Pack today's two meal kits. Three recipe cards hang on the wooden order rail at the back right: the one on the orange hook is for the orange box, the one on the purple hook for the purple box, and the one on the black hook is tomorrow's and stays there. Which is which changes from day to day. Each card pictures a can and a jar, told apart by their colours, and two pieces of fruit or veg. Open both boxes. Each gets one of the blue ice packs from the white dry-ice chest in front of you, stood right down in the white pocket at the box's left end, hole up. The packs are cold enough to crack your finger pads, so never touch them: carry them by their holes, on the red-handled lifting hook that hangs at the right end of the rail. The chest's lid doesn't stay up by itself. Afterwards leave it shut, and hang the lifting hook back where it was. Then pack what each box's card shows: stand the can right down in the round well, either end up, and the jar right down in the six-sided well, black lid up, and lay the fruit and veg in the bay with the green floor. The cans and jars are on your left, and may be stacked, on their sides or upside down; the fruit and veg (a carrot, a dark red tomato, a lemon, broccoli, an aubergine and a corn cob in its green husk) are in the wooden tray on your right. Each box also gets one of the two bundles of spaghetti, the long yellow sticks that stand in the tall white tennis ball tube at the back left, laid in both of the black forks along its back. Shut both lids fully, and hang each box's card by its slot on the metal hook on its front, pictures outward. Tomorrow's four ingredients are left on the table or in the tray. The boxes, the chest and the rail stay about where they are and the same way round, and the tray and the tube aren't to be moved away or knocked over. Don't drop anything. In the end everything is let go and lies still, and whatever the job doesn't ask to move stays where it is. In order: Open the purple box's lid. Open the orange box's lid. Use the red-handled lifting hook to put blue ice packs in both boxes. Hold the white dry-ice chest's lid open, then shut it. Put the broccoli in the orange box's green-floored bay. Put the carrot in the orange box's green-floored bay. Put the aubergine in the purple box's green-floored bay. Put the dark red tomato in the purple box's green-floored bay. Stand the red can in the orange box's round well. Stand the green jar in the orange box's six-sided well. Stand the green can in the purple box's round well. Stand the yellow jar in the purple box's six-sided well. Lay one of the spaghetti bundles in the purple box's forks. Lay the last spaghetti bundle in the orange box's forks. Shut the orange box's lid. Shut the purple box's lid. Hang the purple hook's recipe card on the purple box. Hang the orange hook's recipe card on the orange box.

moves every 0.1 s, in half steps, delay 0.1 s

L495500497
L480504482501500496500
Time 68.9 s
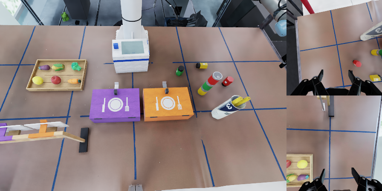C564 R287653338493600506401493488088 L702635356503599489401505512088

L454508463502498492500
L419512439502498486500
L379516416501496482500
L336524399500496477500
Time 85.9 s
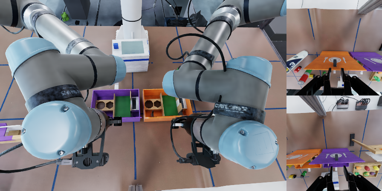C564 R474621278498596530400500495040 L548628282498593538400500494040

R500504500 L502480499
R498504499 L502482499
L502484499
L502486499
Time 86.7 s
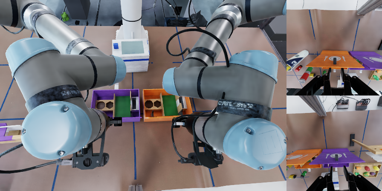C564 R474621278499596529400500495040 L548625282498593538400500494040

L502488499
L504488499
L504488499
L504488499
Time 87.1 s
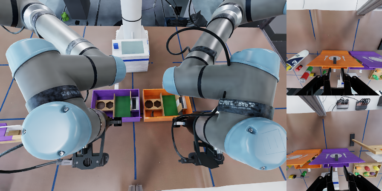C564 R474621278499596530400500495040 L548624282498593538400500494040

L502488499
L503488497
L503490497
L502492499
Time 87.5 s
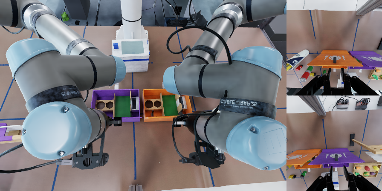C564 R474622278498596530400500495040 L548623282498593538400500494040

L504494499
L504496499
L504496499
hold
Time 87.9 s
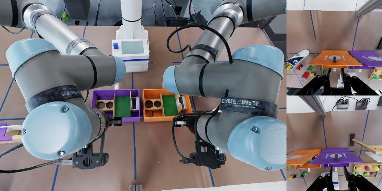C564 R474621278498596530400500495040 L548622282498593538400500494040

hold
hold
hold
hold
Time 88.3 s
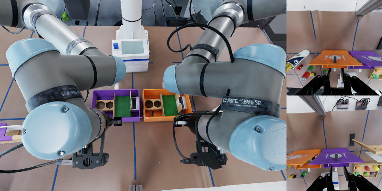C564 R474621278498596530400500495040 L549622282498593537400500494040

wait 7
R491502494
R463506476494500498500
R418510449488500497500
R358514417479500492500
R297514391472500490500
R239510375464500488500
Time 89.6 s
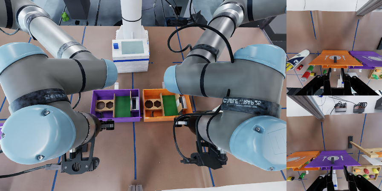C564 R466623273500597525400501495040 L549622282498593537400500494040

R282506401469500492500
R242498403465500491500
R307496432473500493500
R255486433467500493500
